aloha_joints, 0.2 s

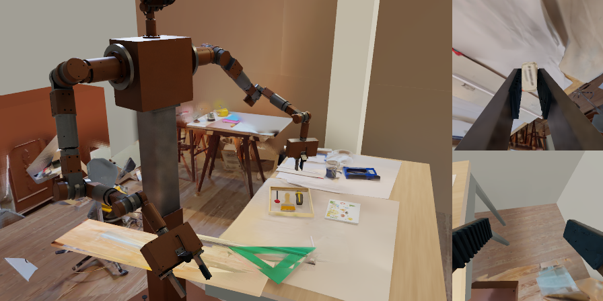R joints 110 -78 -85 -79 16 53 -7, 601 -396 147, 75 0 -67, -2 -100 -1, 88. L joints -79 -37 101 -92 -51 77 27, 294 693 68, -9 1 -100, -57 -82 4, 17. Torso joints 457. Base. Camera 1258 -1035 873, -61 72 -34, 76 65 0
[-1.371, -0.646, 1.757, -1.601, -0.883, 1.336, 0.465, 0.19, 1.922, -1.369, -1.485, -1.381, 0.273, 0.917, -0.128, 1.00, 0.457, 0.000, 0.000, 0.000]

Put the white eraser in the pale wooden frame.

[-1.440, -0.664, 1.921, -1.780, -0.798, 1.387, 0.380, 0.00, 1.922, -1.369, -1.485, -1.381, 0.273, 0.917, -0.128, 1.00, 0.457, 0.000, 0.000, 0.000]
